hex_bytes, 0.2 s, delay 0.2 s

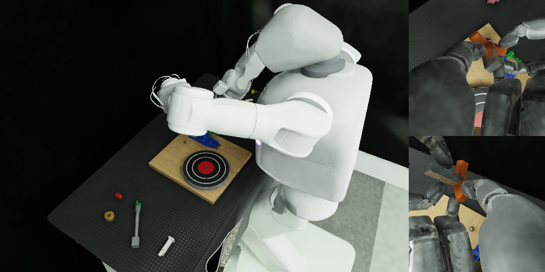R -34 852 985, -99 8 -7, -11 -72 68, 9, tips -38 -88 191, -36 -102 191, -21 -77 97, -3 -80 91, 17 -87 79. L -48 835 964, -10 52 85, 86 47 -19, 19, tips -42 86 193, -40 111 192, -20 80 101, 0 82 92, 19 85 84. Camera 1086, 1 71 70, 100 -1 0

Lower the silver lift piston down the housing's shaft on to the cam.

8008008007FE8047F6FFF80080080080080080080080080080080080080080080080E808809800800800FFF81B83D7DA8117C37E2800800800800800800800800800
